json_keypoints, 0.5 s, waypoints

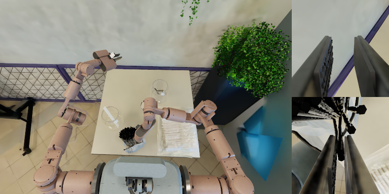R 284 16 189, -3 12 -99, 78 -62 -10, 6. L 826 209 352, 69 -56 -45, -72 -59 -37, 18. Camera -4 -17 1239, 49 2 -87, 3 -100 0
{"right": {"points": [287.8, 0.8, 308.5, 273.5, 23.7, 190.8, 294.1, 7.5, 188.1]}, "left": {"points": [742.6, 276.9, 406.0, 812.3, 198.0, 345.4, 839.7, 220.7, 359.5]}}

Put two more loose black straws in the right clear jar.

{"right": {"points": [288.6, -1.2, 324.5, 276.1, 20.2, 206.6, 293.0, 6.9, 204.4]}, "left": {"points": [740.0, 273.5, 402.2, 810.0, 194.8, 341.6, 837.4, 217.6, 355.8]}}
